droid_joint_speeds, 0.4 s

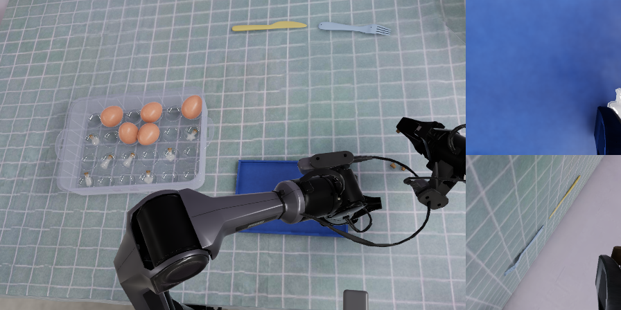R joints 15 86 -22 -38 -46 -93, 320 -115 135, 69 62 -38, 0 52 85, 7. L joints -63 110 -68 15 52 -76, 205 4 17, 13 2 -99, 10 -99 0, 14. Camera -30 7 863, 38 21 -90, 6 -98 -21

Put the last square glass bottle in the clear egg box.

[0.00, 0.00, 0.00, 0.00, 0.00, 0.00, 0.98, -0.01, -0.07, -0.08, -0.02, 0.17, 0.04, 0.90]
